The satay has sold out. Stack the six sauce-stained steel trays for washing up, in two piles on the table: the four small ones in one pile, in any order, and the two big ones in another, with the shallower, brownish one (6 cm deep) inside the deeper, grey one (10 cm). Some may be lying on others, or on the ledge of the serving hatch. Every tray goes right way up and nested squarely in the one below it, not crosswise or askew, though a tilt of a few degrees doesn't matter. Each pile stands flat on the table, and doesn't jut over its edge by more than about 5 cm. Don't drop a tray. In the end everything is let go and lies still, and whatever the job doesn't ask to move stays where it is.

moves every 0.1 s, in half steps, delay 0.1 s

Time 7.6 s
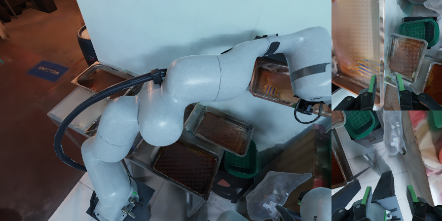C552 R628673276510598519574506433063e525606191 L632631363519588544471548417038e500591323

L520490502508506505500
L519490500506506506500
Re507506489 L516492500506506506500
Re507506489 L510492501505504504500
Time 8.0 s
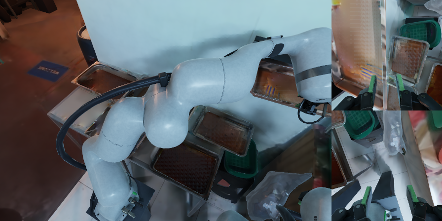C552 R628673276510598519574505433063e526606191 L635631362520587545468549419038e503594323

L507494503505502504500
L500494504505502504500
L498492504505502504500
L495492503505502504500
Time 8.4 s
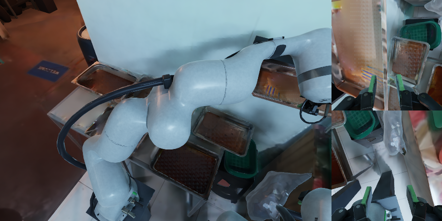C552 R628673276510598519574506433063e526606190 L636631363520587545468549419038e504595323

L495492503505502504500
L497494502
L498496501
hold
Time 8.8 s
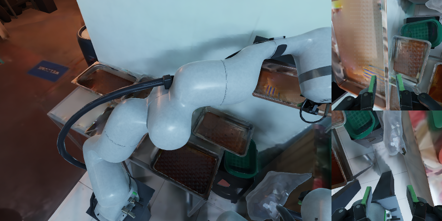C552 R628673276510598519574506433063e526606190 L635630363520587546467550420038e505595323

hold
hold
hold
hold
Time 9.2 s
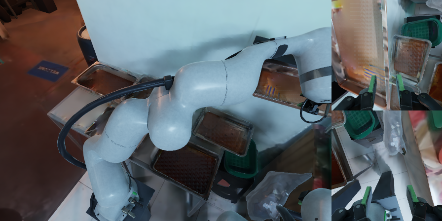C552 R628673276510598519574506433063e526606190 L636630363519587546466550420038e505596323

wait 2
L503520510
L511540522
L518566534
L526582540
L526572536
L525572534
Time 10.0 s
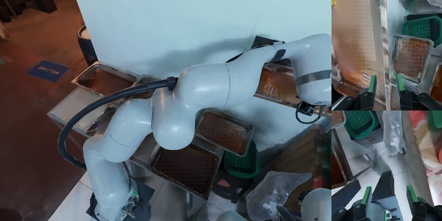C552 R628673276510598519574506433063e526606190 L638640368517587546466549420038e508599325

L522564533
L515548526
L514544524
L511540522
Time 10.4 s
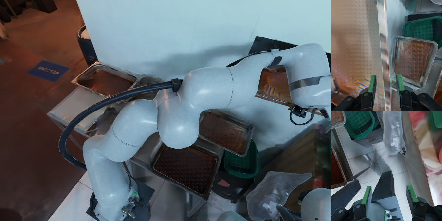C552 R628673276510598519574506433063e526606190 L640649373517587546465549420038e510602327

L510530517
L506520510
L503512505
L504504502
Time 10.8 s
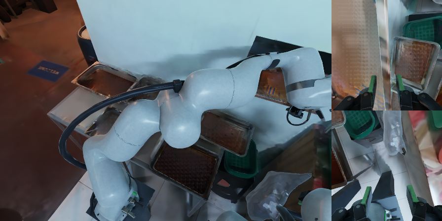C552 R628673276510598519574506433063e526606190 L641652374517587546465549420038e511603328

hold
L501502502500500496462
L501502502500500496462
L499504503500500496464
